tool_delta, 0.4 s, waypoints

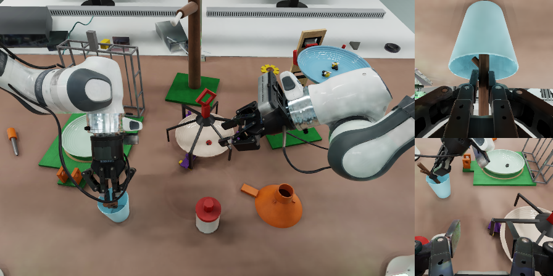R 59 509 447, -81 58 12, 14 -1 99, 52. L -226 633 319, 4 73 -68, 100 2 7, 12. Camera 728, 2 76 65, 100 -3 0

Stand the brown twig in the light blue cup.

L510498506501499504488
